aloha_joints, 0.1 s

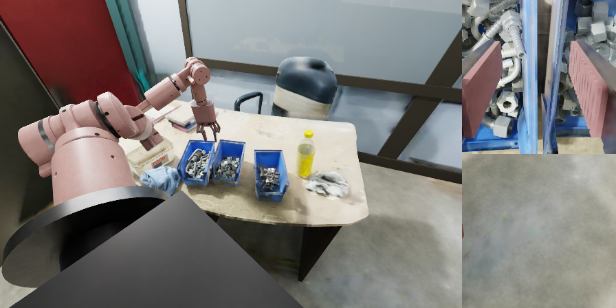R joints -101 83 115 -97 31 45 -16, 584 -455 10, 75 0 -66, 2 -100 2, 81. L joints -104 -48 82 -100 -51 107 -57, 486 613 171, 13 -2 -99, 62 -78 9, 39. Torso joints 162. Base. Head 44 42. Camera 42 39 724, 53 53 -67, 70 -71 -1
[-1.819, -0.843, 1.437, -1.750, -0.892, 1.867, -1.000, 0.48, -1.762, 1.449, 2.013, -1.702, 0.538, 0.780, -0.280, 1.00, 0.162, 0.000, 0.000, 0.000, 0.774, 0.731]

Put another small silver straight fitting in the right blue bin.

[-1.747, -0.824, 1.374, -1.760, -0.892, 1.854, -0.941, 0.49, -1.762, 1.449, 2.013, -1.702, 0.538, 0.780, -0.280, 1.00, 0.162, 0.000, 0.000, 0.000, 0.772, 0.732]
